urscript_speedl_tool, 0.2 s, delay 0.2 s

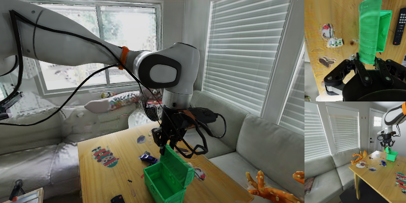R 45 354 429, -15 99 -5, -85 -16 -50, 37. Camera 480, -1 37 93, 100 2 0

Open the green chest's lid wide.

speedl(in_tool([-0.002, -0.003, 0.000, 0.01, 0.00, 0.02]), a=5)
rq_move(255)
